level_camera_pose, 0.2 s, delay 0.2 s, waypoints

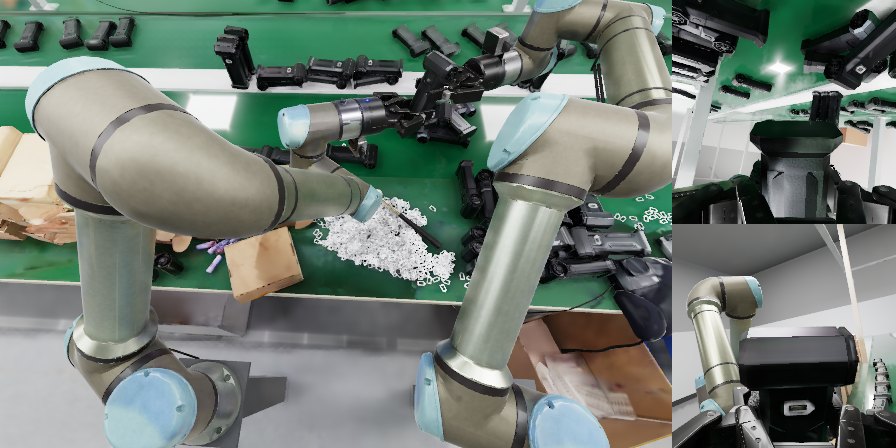R 177 484 547, -92 -8 -38, -39 18 90, 52. L 173 526 536, 89 23 38, -43 17 89, 50. Camera 766, -3 90 43, 100 3 0
R544621387408492462461518590052 L543632384589523538457517589050

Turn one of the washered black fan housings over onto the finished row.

R549622388408491461460518590067 L543632384589523539457516589011
